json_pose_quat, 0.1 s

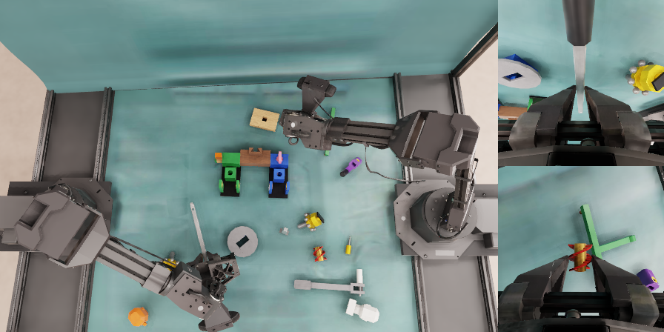R 245 -177 46, 34 -43 -84, -44 -86 26, 30. L -105 117 50, 48 16 -86, -30 95 1, 10. Camera -159 -6 1039, 28 2 -96, 1 -100 -1
{"right": {"position": [0.245, -0.177, 0.046], "rotation": [0.182, 0.939, -0.191, 0.218], "gripper": 0.030}, "left": {"position": [-0.105, 0.117, 0.050], "rotation": [0.258, -0.143, 0.954, 0.045], "gripper": 0.010}}

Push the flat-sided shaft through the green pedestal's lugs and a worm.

{"right": {"position": [0.248, -0.172, 0.062], "rotation": [0.170, 0.941, -0.191, 0.220], "gripper": 0.008}, "left": {"position": [-0.108, 0.112, 0.059], "rotation": [0.249, -0.142, 0.958, 0.033], "gripper": 0.000}}
